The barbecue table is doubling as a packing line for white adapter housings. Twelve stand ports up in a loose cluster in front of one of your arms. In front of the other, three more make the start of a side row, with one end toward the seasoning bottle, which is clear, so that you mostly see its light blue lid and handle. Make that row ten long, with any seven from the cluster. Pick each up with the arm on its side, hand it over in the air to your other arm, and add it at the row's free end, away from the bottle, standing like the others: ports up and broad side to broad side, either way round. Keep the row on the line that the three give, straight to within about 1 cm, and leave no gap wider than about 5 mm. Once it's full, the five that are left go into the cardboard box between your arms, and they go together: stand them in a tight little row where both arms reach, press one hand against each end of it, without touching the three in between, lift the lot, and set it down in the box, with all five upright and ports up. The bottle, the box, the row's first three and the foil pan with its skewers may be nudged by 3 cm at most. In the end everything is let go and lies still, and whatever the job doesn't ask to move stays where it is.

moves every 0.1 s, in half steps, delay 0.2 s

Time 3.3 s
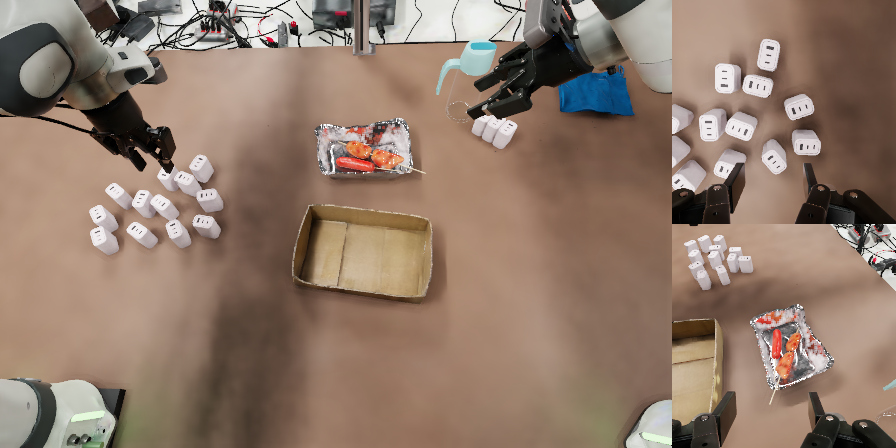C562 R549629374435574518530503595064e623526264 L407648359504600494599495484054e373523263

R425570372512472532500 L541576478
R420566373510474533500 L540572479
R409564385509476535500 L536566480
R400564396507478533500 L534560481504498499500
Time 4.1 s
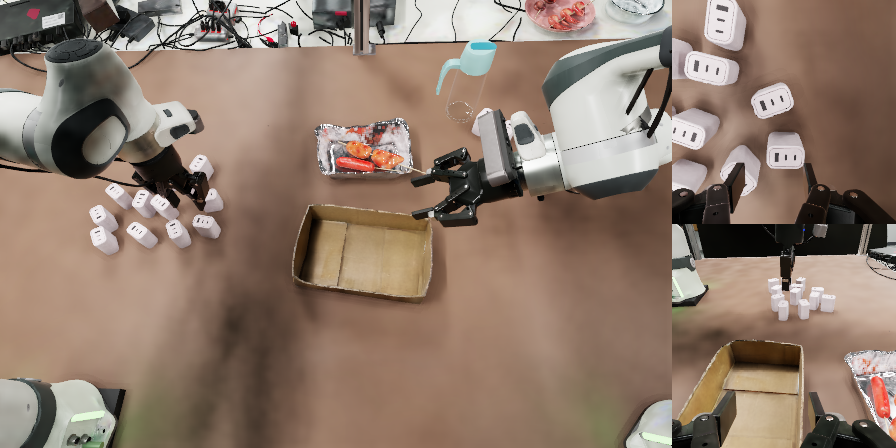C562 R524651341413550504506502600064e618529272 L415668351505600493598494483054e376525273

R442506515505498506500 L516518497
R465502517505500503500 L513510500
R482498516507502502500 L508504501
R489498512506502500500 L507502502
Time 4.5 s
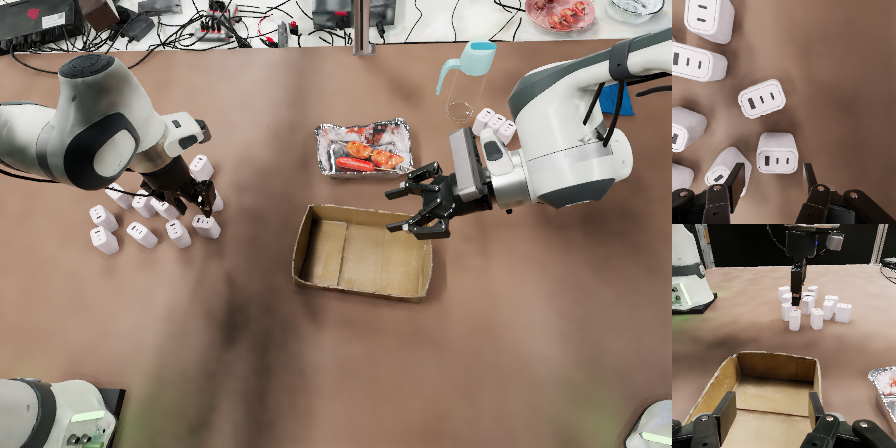C562 R512655338410545500501503600064e613533280 L417673350505600493598494483054e378526276

R491498511 L507500502
R492498509 L507500502
R492498507 L506502500
R494502505 L504502499
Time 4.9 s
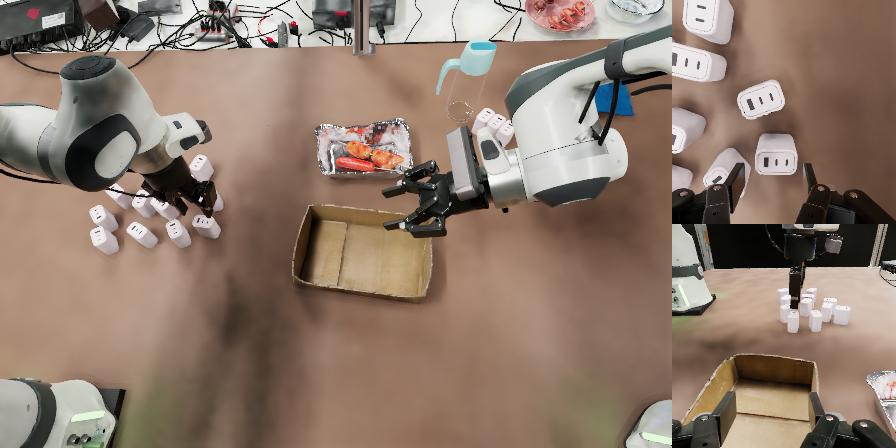C562 R511655339410544500501502600064e613534280 L418673350505600494598494484054e378526276

R497502503
hold
hold
hold
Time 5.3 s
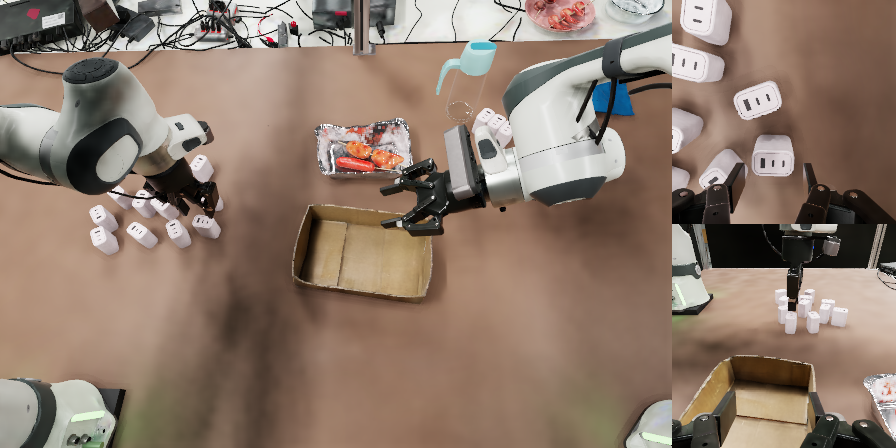C562 R511655339410544501502501600064e613534280 L418674350505600495599495484054e378526276

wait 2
L498500501500510500494
L498500501500520500495
L500502500500532500500
L500502500500542500500
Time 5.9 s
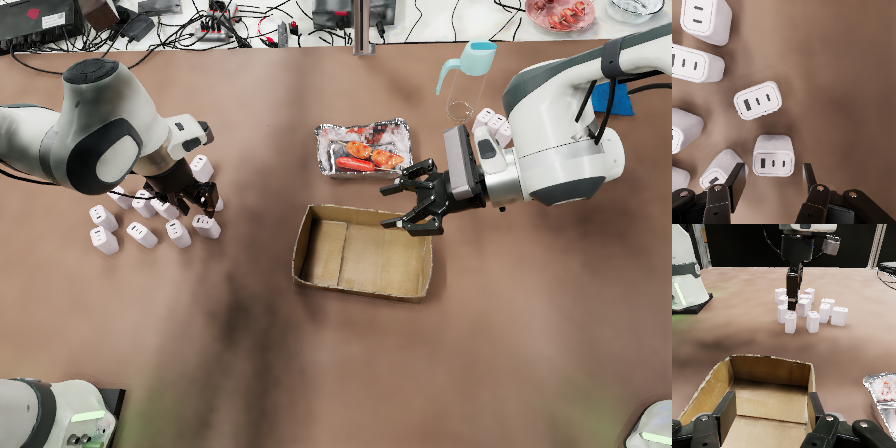C562 R511655339410544501502500600064e612534281 L418674350504600495599495484053e378526276

L500504500502552499500
L498506501502562499500
L498508501502568499500
L496508501502572499500
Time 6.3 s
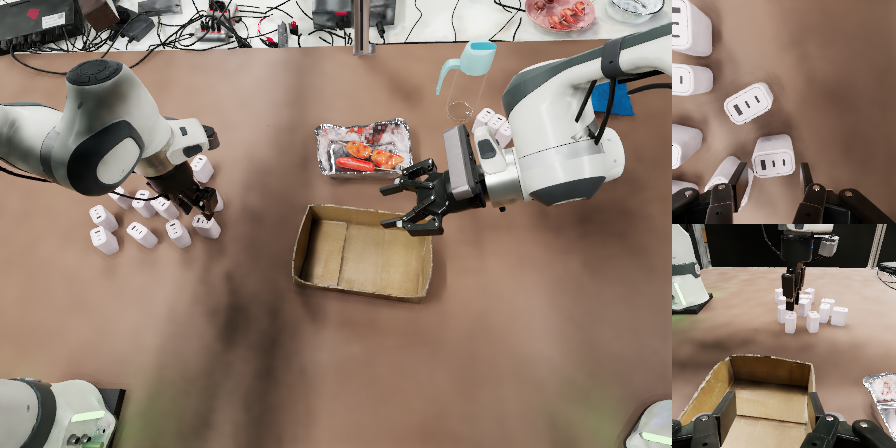C562 R511655339410544501502500600064e612534281 L419674349503600496593496465048e378526277

L496508501502574499500
L494508502502574499500
L493508504502576499500
L493508504502576499500
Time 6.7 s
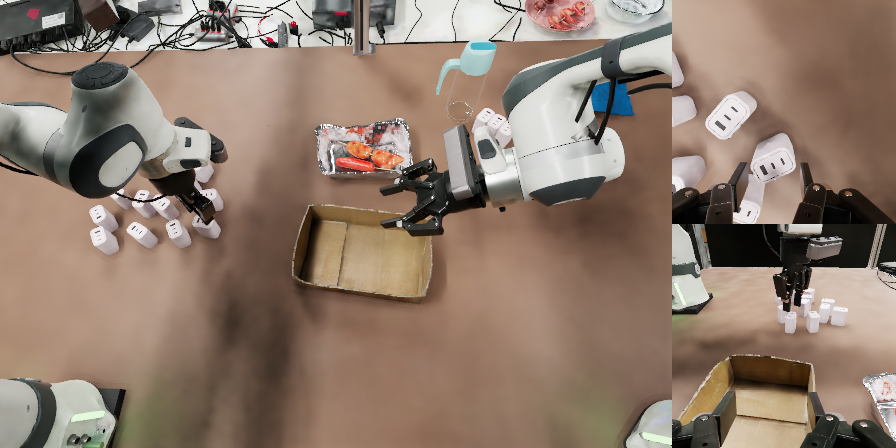C562 R511655339410544501502500600064e612534281 L419675349501600496576497435048e378527277

L491508502502576499500
L491508502502576499500
L491510502502576499500
L491510502502576499500
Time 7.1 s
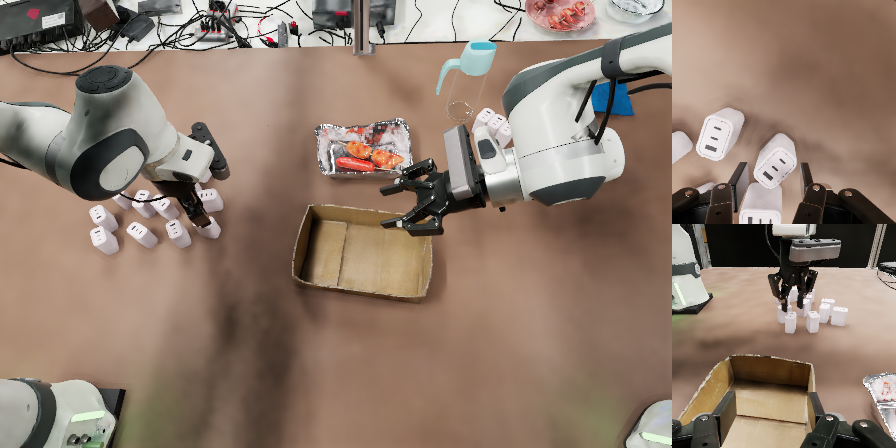C562 R511655339410544501502500600064e612534281 L419675349500600497552498414048e378527278

L491510502502574499500
L490508501500572500500
L490508501500566500500
L491506502500562500500
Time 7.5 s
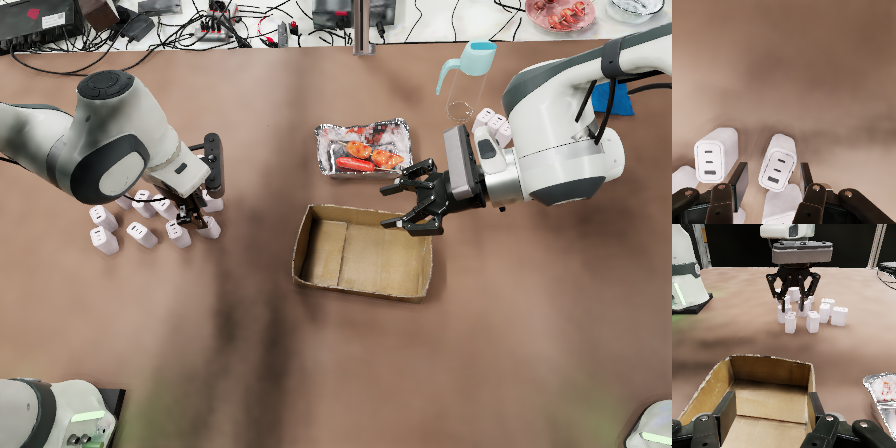C562 R511655339410544501502500600064e612534281 L419677349500600499513499401048e378527278

L491518502500548500500
L490530501500536500500
L490542501500524500500
L490550501499514498500
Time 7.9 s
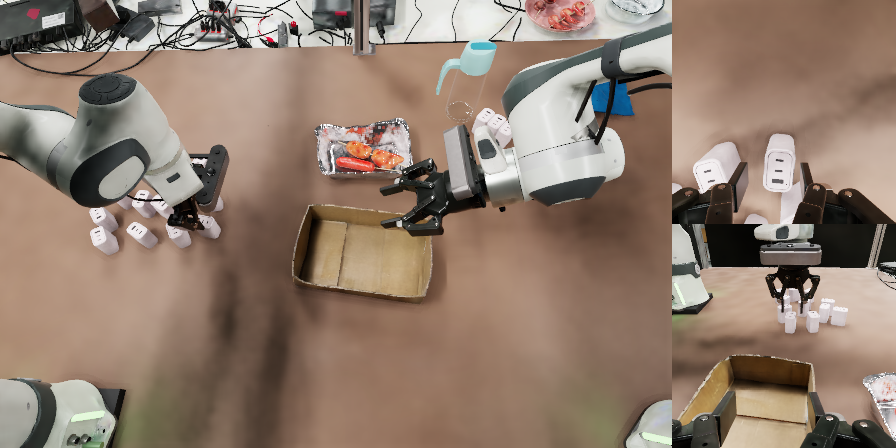C562 R511655339410544502502500600064e612534281 L419678349499600500487500401048e378527280

L490540503499510498500
L487526506497506500500
L487514509
L488504510
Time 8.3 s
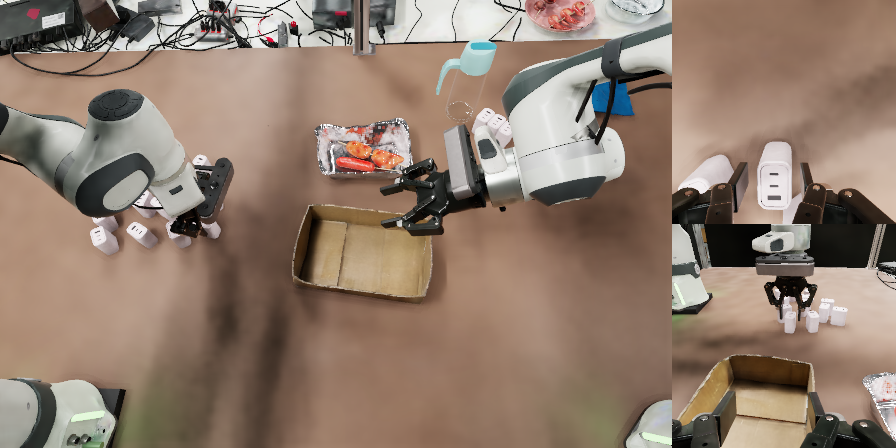C562 R511655340410544502502500600064e612534281 L420683348500600501480501402048e379529284

L489502512
L488500513
L489502512
L491502511
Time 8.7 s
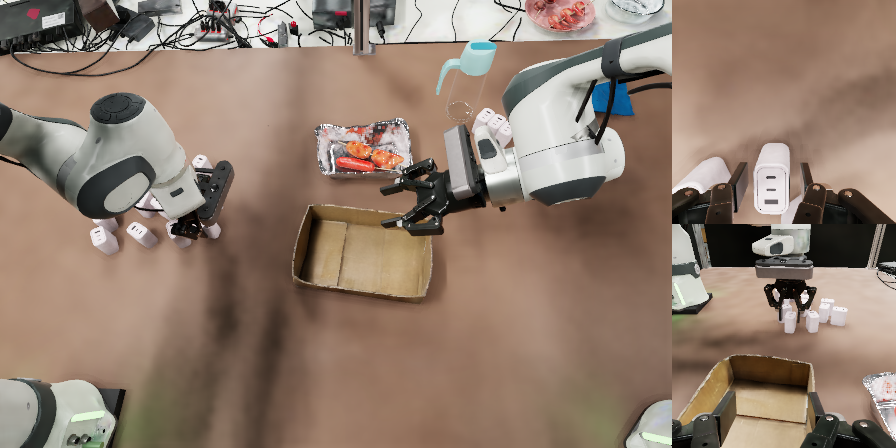C562 R511655340410544502502500600064e612534281 L419684348500600500479500402048e379530285

L492502509500502500460
L492502507500502500460
L495502504498502501460
L498502501498502501463
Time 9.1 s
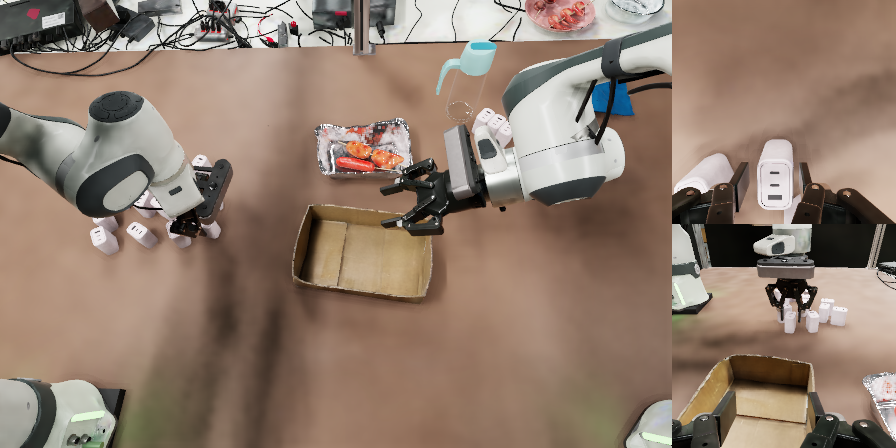C562 R511655340410544502502500600064e612534281 L418684349499600501479501402042e379530285

L500502500500502500471
L500502500499500498471
L500502500499500498471
hold
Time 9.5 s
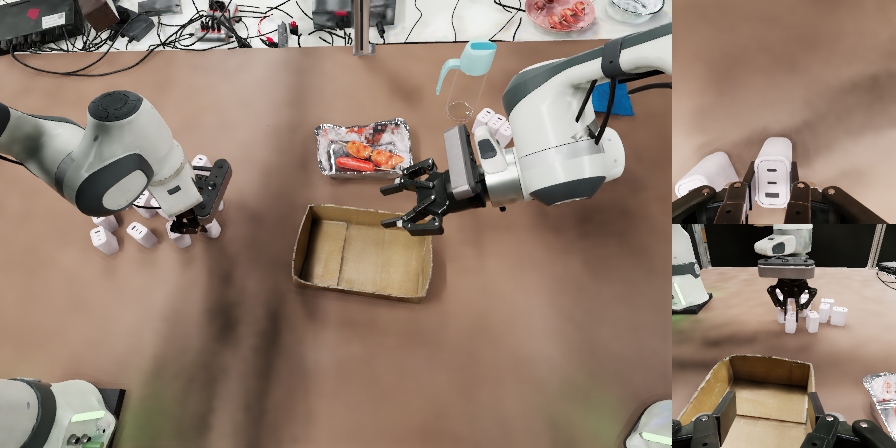C562 R511655340410544502502500600064e612534281 L418685349499600501478501402029e379530286

hold
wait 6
L502484499
L502466499
L500442497
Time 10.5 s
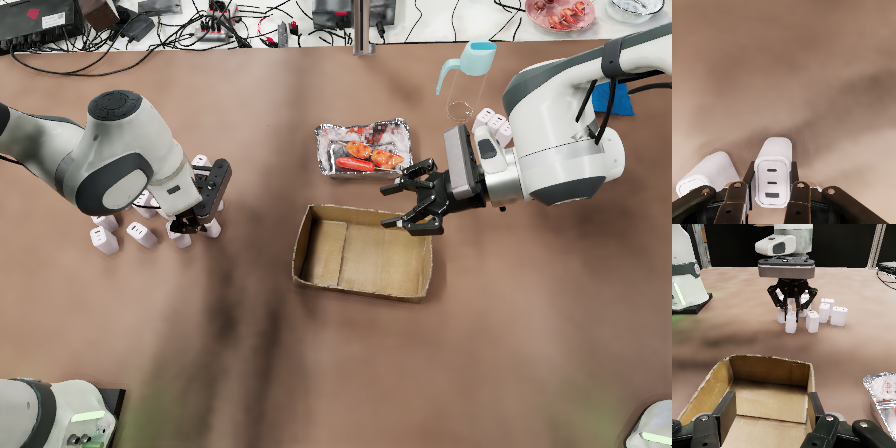C562 R511655340410544502502500600064e612534281 L418685349500600501478501403029e378530286

L501420492
L500404487500494503490
L500396484501488504490
L514394480500472506490
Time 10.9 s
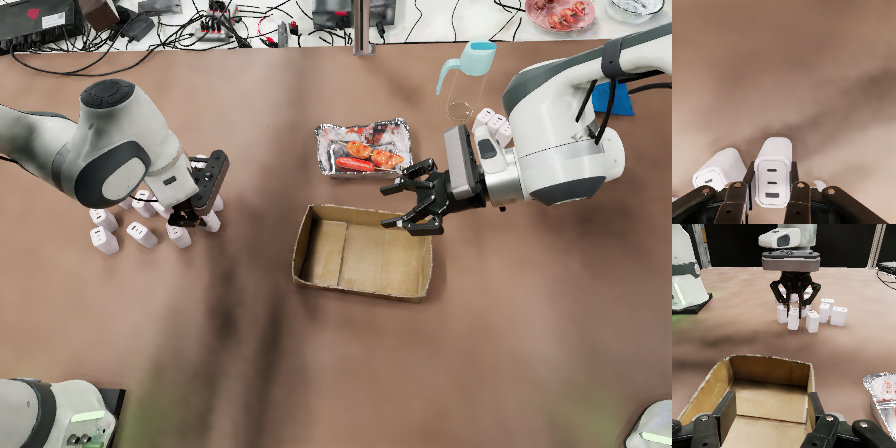C562 R511655340410544502502500600064e612534281 L418681351502600500479500402029e378529284

L532394475500458506490
L562408471498442504490
L588420467500434503490
L606440464500430503490
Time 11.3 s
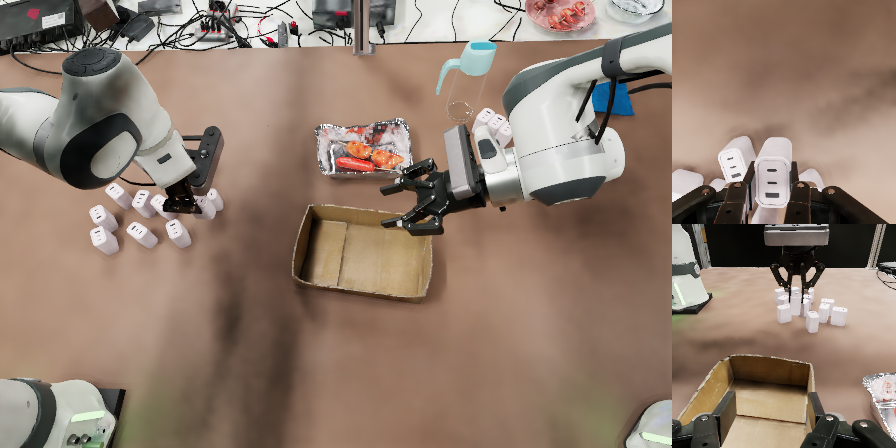C562 R511655340410544502502500600064e612534281 L421667352501600500492500400029e377525273

L615454462498428504490
L618466465497426503490
L619474469497426503490
L618482475498426504490
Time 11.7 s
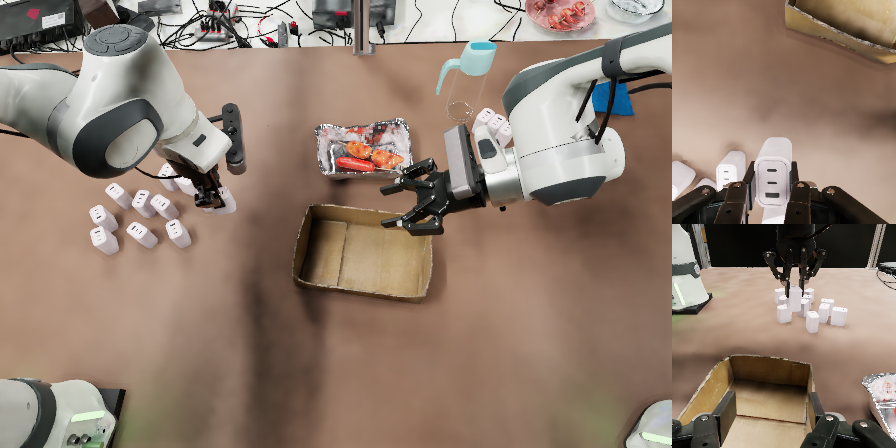C562 R511655340410544502502500600064e612534281 L434660350501600501520501402029e379524268

L618488478497426505490
L620490476497426505490
L621492478497424505490
L624490478498424504490
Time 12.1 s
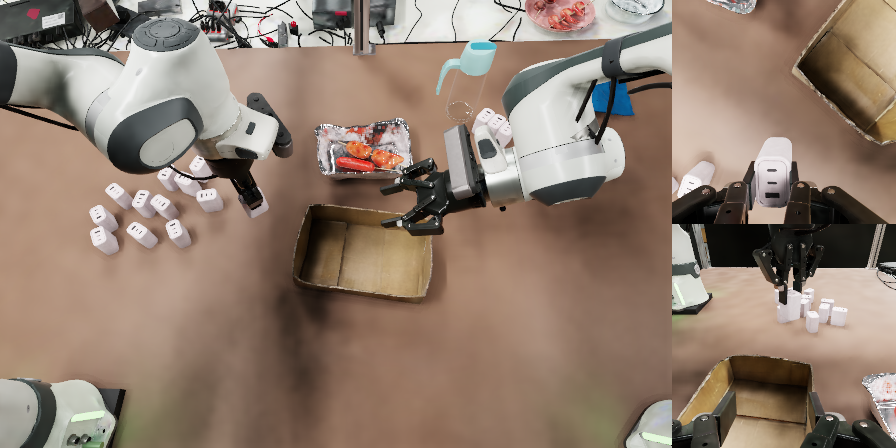C562 R511655340410544502502500600064e612534281 L453656346502600501557500418029e383526273

L624490478498426504490
L624488478498426504490
L624488478498426504490
L622488482500426506490
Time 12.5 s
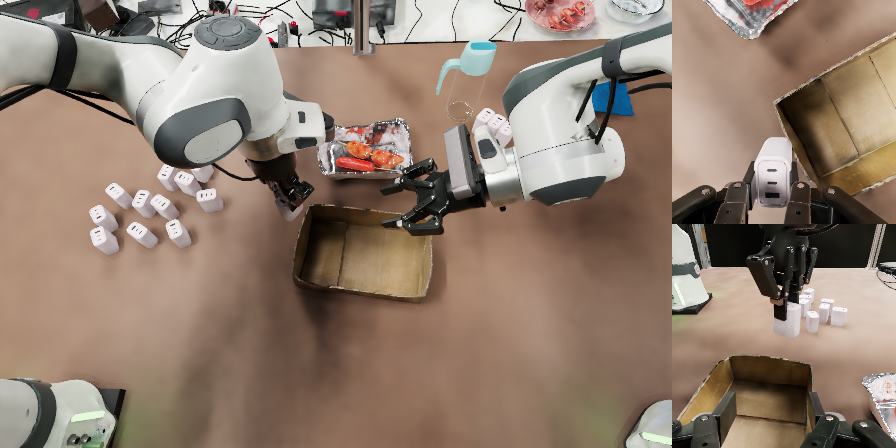C562 R511655340410544502502500600064e612534281 L471655344502600500582498443029e388530280

L619488485500428506490
L607490487500436506490
L596490489500442506490
L579490490502458506490
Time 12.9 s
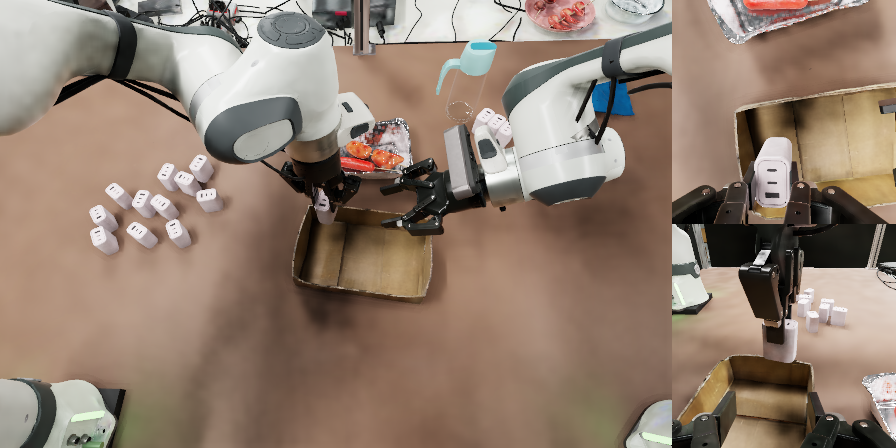C562 R511655340410544502502500600064e612534281 L488654341502600499597498475029e395534286

L564488492502470506490
L542488493502482506490
L525488495504488505490
L512488495504492505490
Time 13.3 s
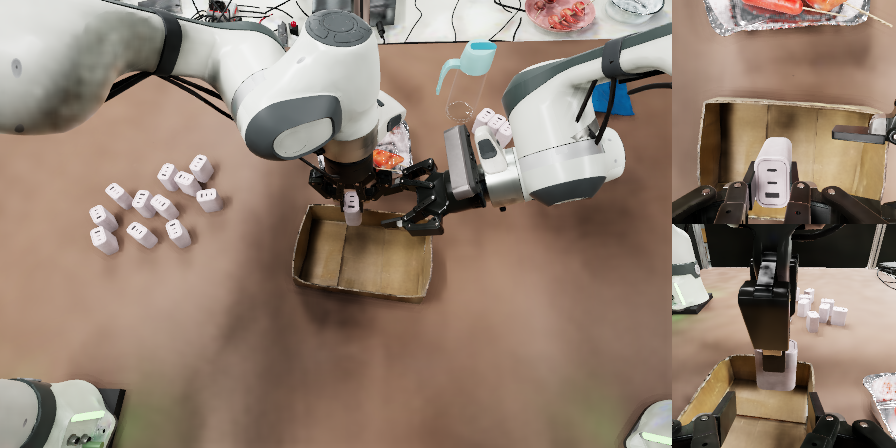C562 R511655339410544502502500600064e612534281 L499654341502600498600498493029e401539289

L505486493505494506490
L505486490505494506490
L504484489505494506490
L505486488504496505490
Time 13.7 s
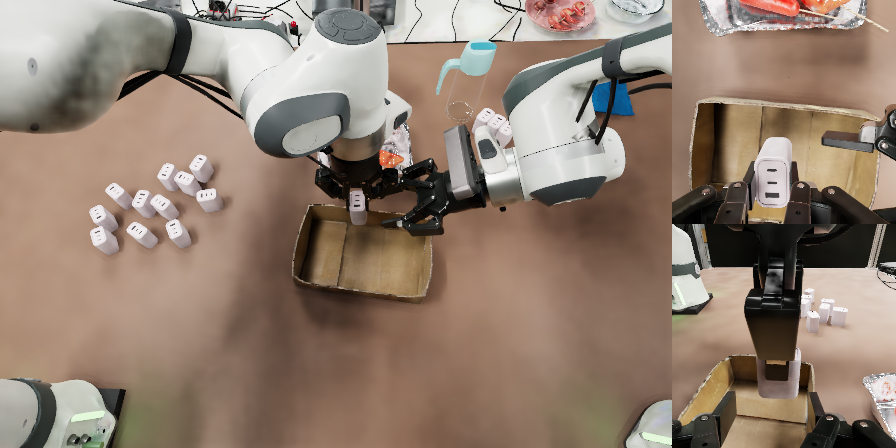C562 R511655339410544502502500600064e613534281 L501655341502600497600498496029e403540290

L502490493
L497492497
L493494501
L491496502
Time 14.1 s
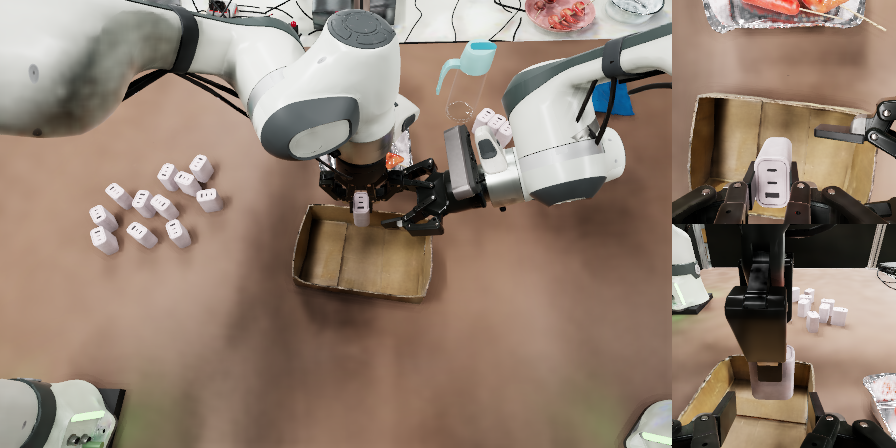C562 R511655339410544502502500600064e613534281 L502654340500600499600500497029e404540289

L493496501
L496498498
L497500497
L497500497
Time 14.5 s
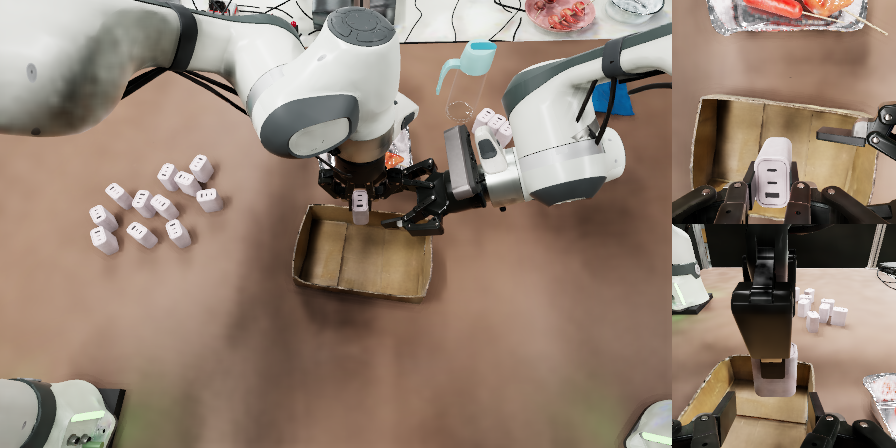C562 R511655339410544502502501600064e613534281 L502653340500600499600500498029e404540289

L496502495
L496502495
L497502497
hold
hold
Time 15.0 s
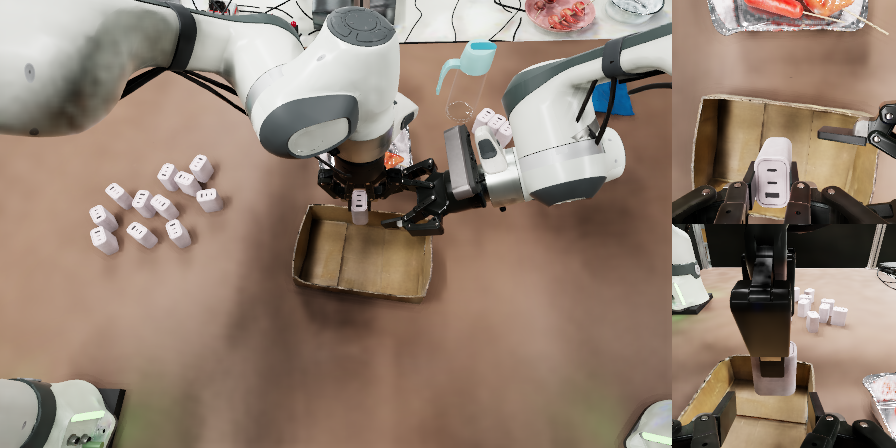C562 R511655339410544502502501600064e612534281 L501653340499600499600501498029e403540289

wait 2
R487502500
R474502504
R454502505
R436500508
R433504510
R435510514
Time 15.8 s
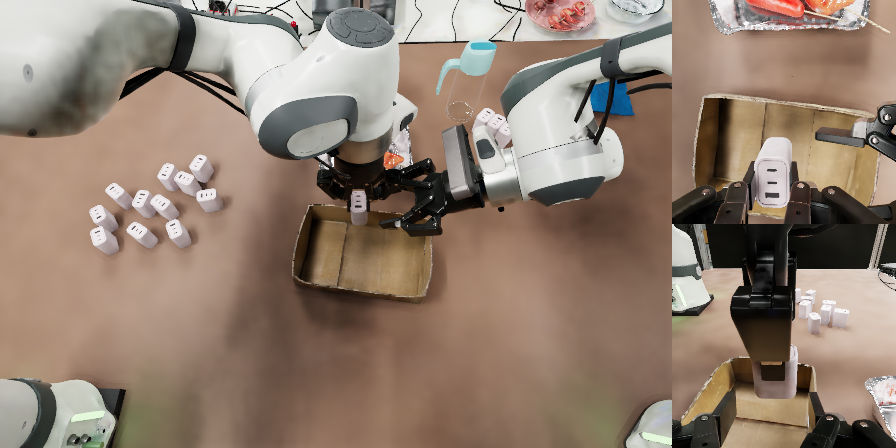C562 R510655339410544501501501600064e612534280 L501653340499600500600501498029e403540289

R452518518
R466520519500506497500
R477522520500506497500
R482522518500506497500
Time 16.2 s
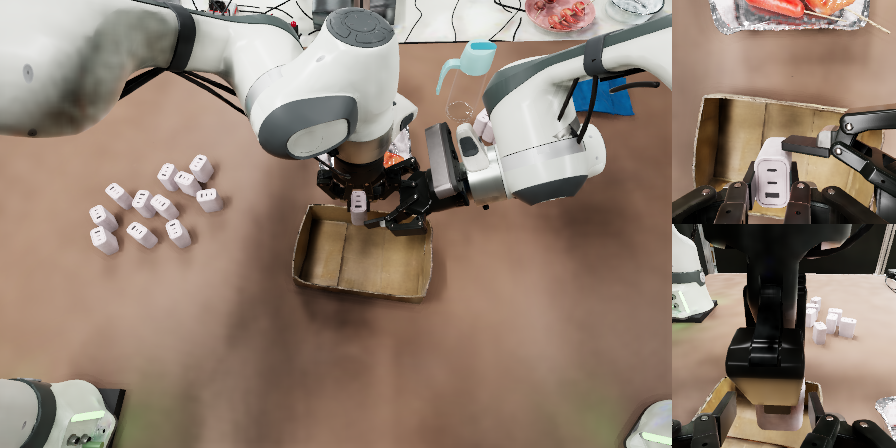C562 R502652338410543499499501600064e610535281 L501653340499600500600501498029e403540289

R482520518500506497500
R482518518500506497500
R483516514500506497500e480510507
R487512509e481508503
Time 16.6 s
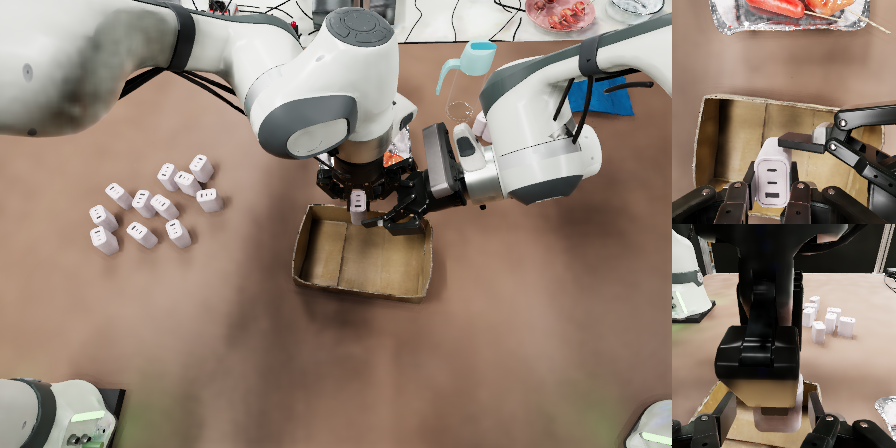C562 R502653339410543500500501600064e610536282 L501653340499600499600501498029e403540289

R494508505503502497460
R500504506504500499460 L502500499
R505498506503500500460
R507498505503500500460
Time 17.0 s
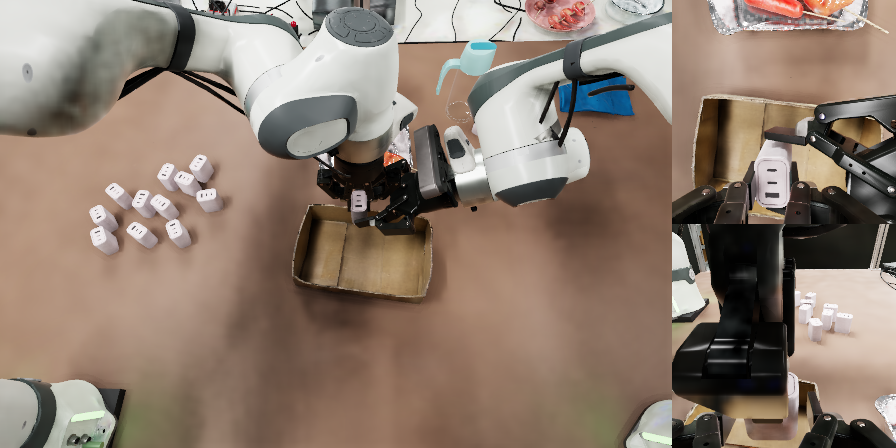C562 R499655340410544501502502600056e607537283 L501653340500600500600500498029e403540289

R507498505503500500460 L502500496
R508498503501500502460 L503500495
R508496503501500502460 L503500495500500500516
R507496502 L502498493500500500516
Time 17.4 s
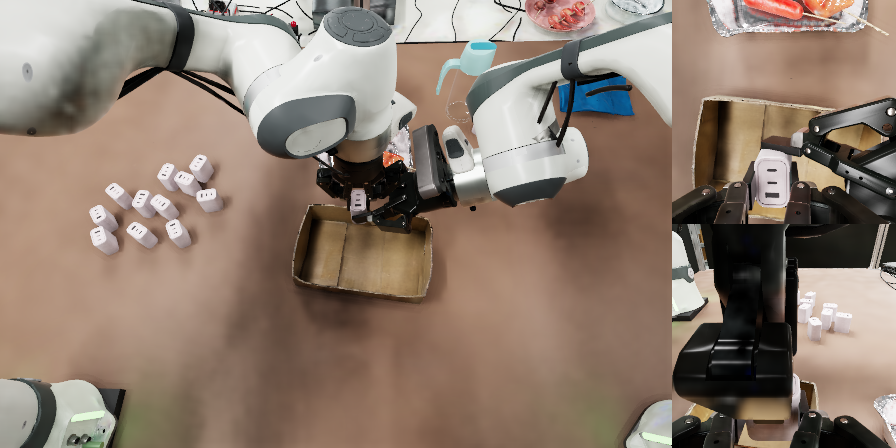C562 R499655340410544501502501600044e607537283 L501653341500600500600500498029e403540289

R507496502 L502498493500500500516
R504496499 L500500497500500500511
R497494490 L497484503
R497494490 L497466503
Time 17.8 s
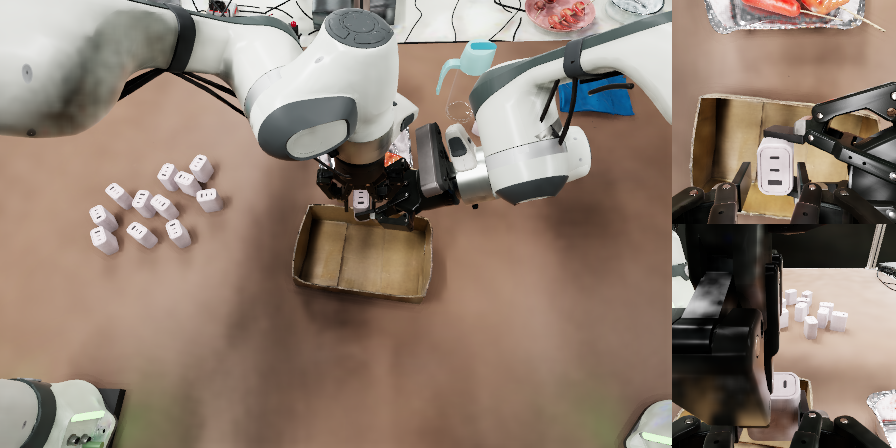C562 R500656342411545503503500600044e607537283 L502653340500600500600500497043e403540289

R497494490 L497444503
R498494491 L494430502
R516496491 L468434509
R535496491e507486481 L445446518
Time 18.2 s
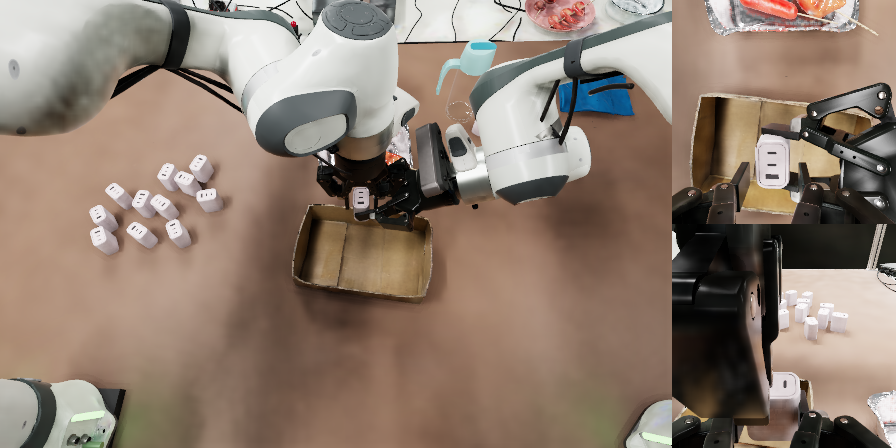C562 R500655341410544502503500600044e607537283 L502649339502600500600498498045e402538287

R570498498e520480475 L416472528498514504508
R598498503 L391494533498528504508
R623502524502508499490 L374512534498540504507
R639506539500516497490 L371518534500546503500
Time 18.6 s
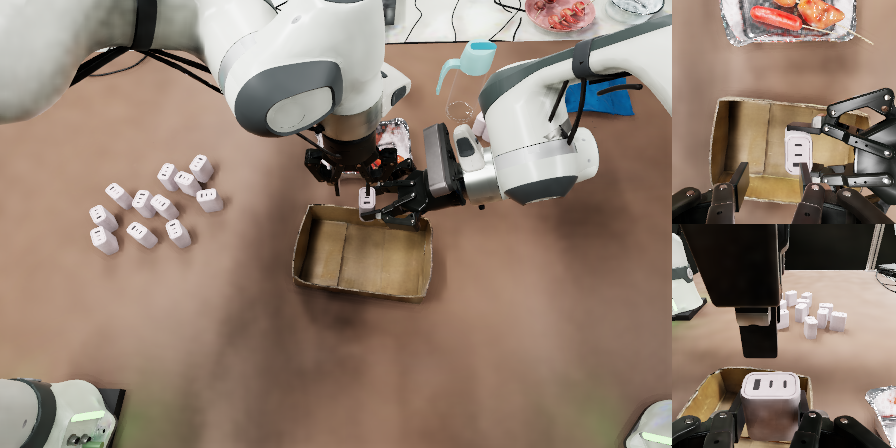C562 R504655342410543503503501600044e608536282 L497642342502600500600498494050e398535284

R646510556500522497490 L374520534501552502500
R650512567500526500490 L376522533502556499500
R648512574500528500490 L377522532502556499500
R645514576500530500490 L377522532502556499500
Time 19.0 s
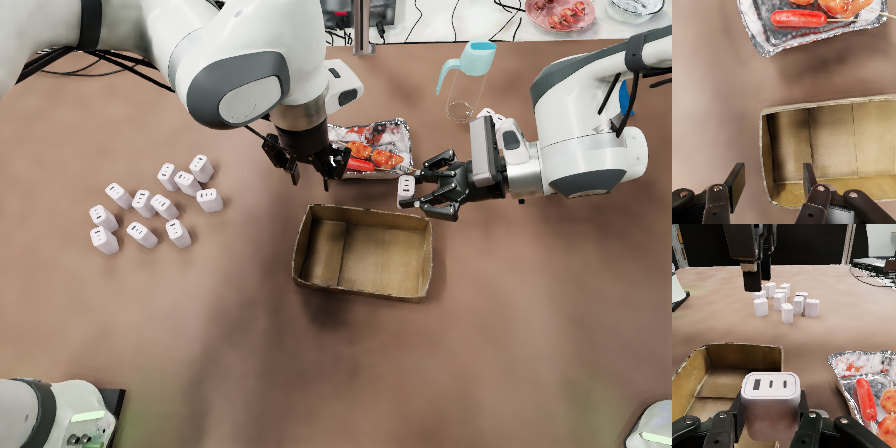C562 R524657350411544512513500599044e613534280 L479645347499600499596500472054e391531281

R643514578500532500490 L377522535502558499500
R640514577498532501490 L380524535503558497500
R637516577500532503490 L381528536503558497500
R637516580500530503490 L381532536504558499500
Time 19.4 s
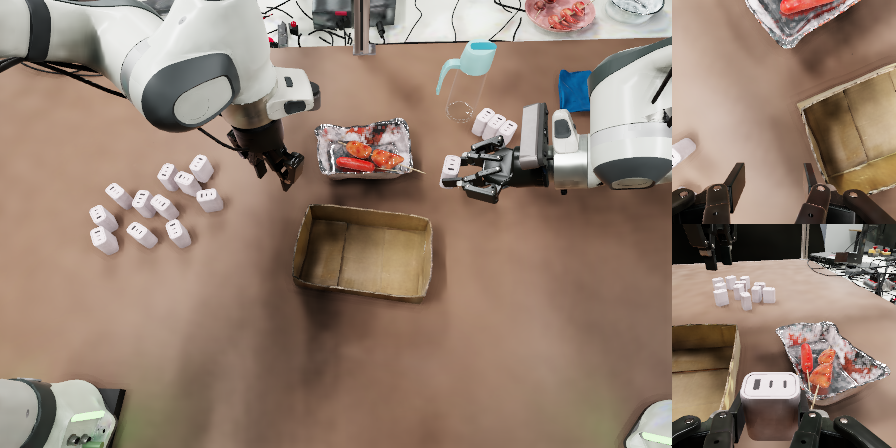C562 R546660363414545526529500596044e619533282 L461649352499600498584500445054e385528278

R638522581500530500490 L382538535503558500500
R638526584500530500490 L387544534502558499500
R637534588500532500490 L394550533502556499500
R633538594498532501490 L397556533502556499500
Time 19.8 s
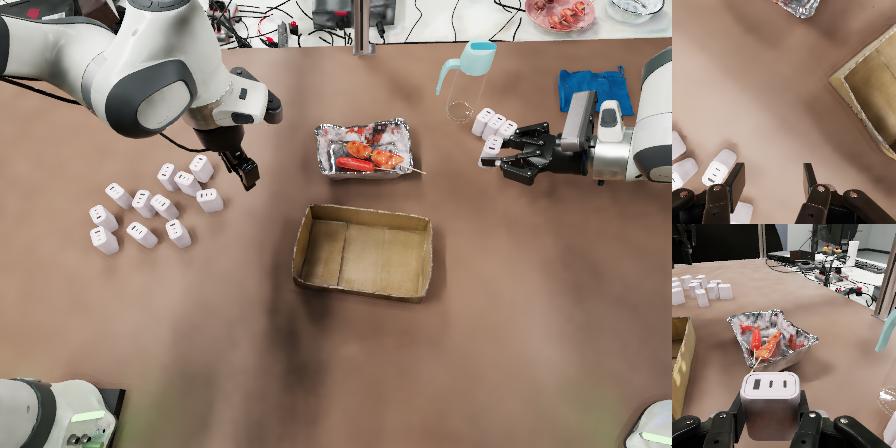C562 R568661375420544541545500589044e624533284 L443654358499600499564500423054e381527277

R626554595498530501490 L408560531502554499500
R620568594498530501490 L417564529502552499500
R591590578499522498490e496564588 L431564527502546499500
R561608561499516498490e486574591 L441562527501542502500
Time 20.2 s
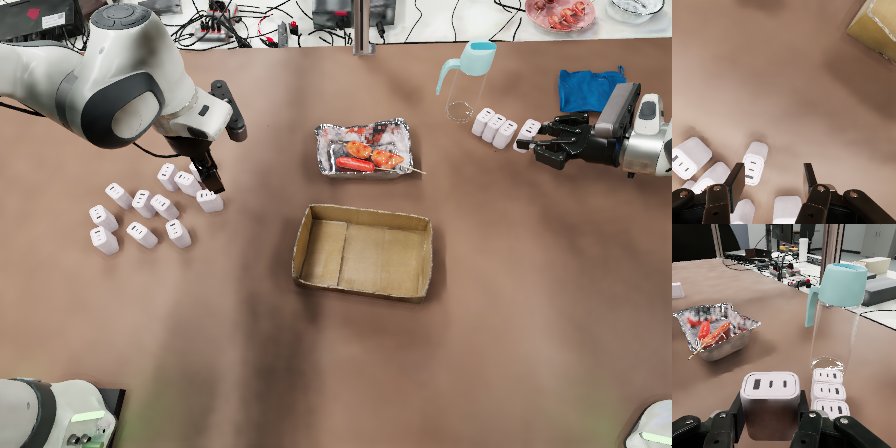C562 R586663386427544553559500581044e628535287 L430661361500600499544499410054e379527278

R527606540499508498490 L456554525501534502500
R502600527 L464546523501528502500
R494572518 L477532520501520502500
R495546515 L486520517501512502500
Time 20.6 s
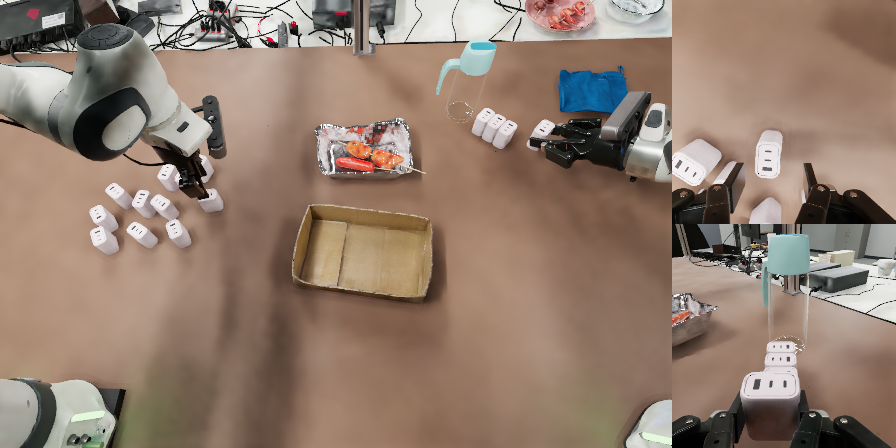C562 R599674394434543562568501573044e629543297 L419670363500600499523499403054e377528282

R499526514 L492512515501508502500
R501516510 L495508515501506502500
R501514507 L493508514
R501516504 L493508514
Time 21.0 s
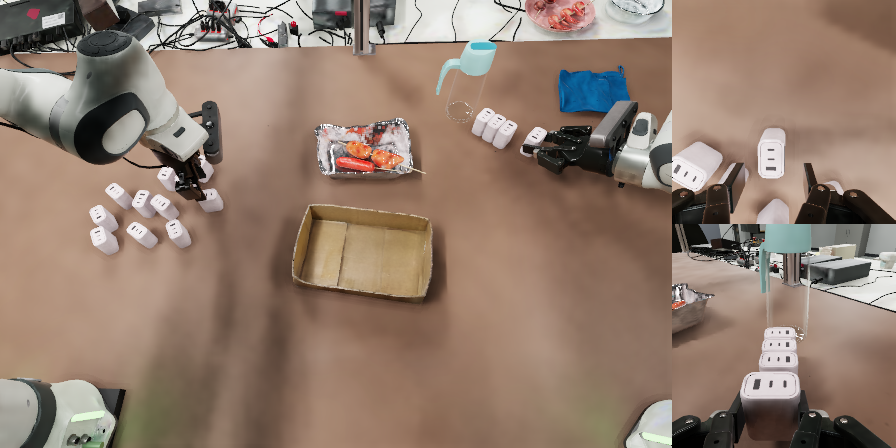C562 R598680396434543561568501573044e628547302 L418672364500600499519499402054e377529284

R500516503 L495508512
R498512501 L496508511
R500508500 L501504510
L502502509
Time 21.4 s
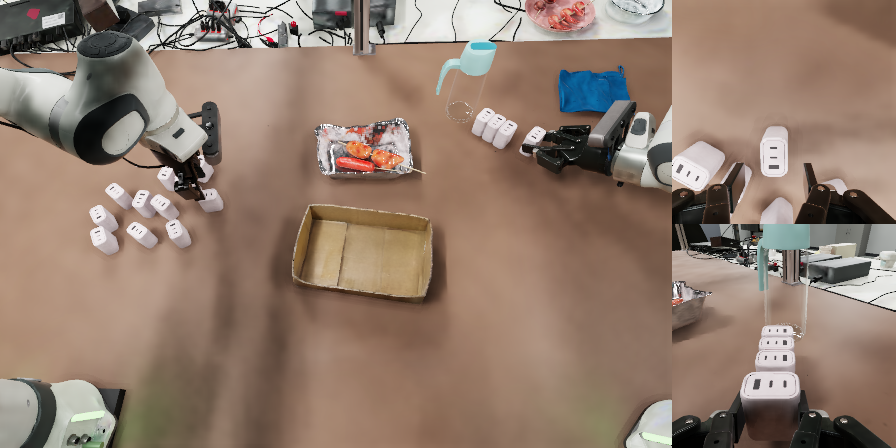C562 R598681397434543561568500573044e627548303 L417673365500600500517500401054e377529285

L502500506
R502496499
R499496498
R499496498
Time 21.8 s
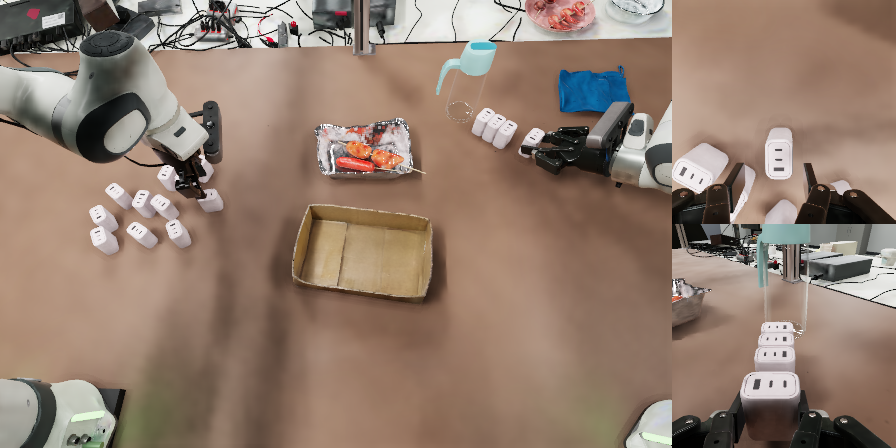C562 R598682397434544561568500574044e627549303 L417673366500600500516500401054e377530286

R499496498 L497498497
R499496498 L499498496
R499496498 L499498496
R499496498 L497498497
R499496498 L499498496
R500496497 L499498496
R500496497 L499498496
R500496497 L499498496
L499498496
L499498496
L499498496
R499500496 L499498496
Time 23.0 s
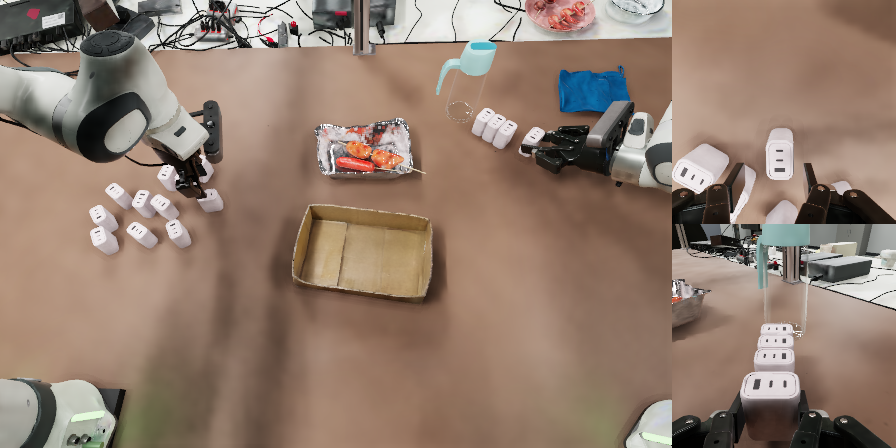C562 R598682397434543561568500574044e627548303 L417673366500600500516500401054e377530286

R500502494 L499498496
R490510506501500504490 L499512496
R477520517505500509490 L502526496
R468528527509500511490 L505546496
R463536537510502512490e470554544 L506564500
R469538540509502508490e461554541 L510568505
R473536539508500503490 L512566508
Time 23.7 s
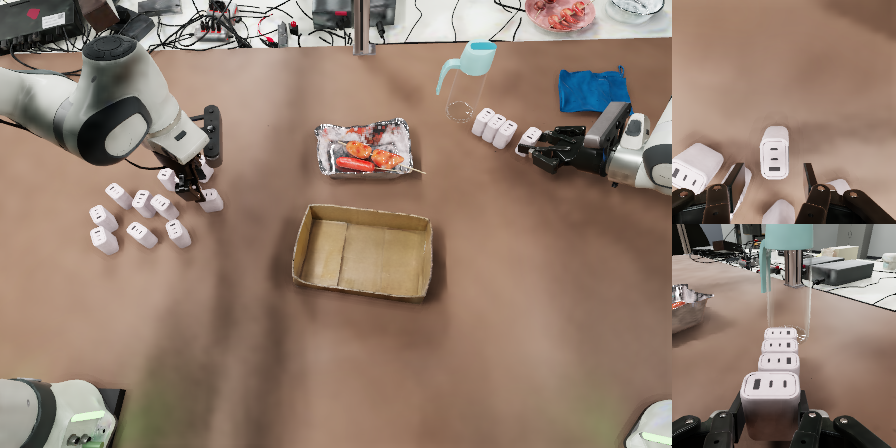C562 R596682397432541561568502574044e626549304 L417675365499600499515499401054e377531287

R483528533507500502490 L513548510
R494518529506500500490 L515530511503496497500
R502514524506502500490e465526514 L516516513504496499500
R507512520e459526511 L516510515504496499500
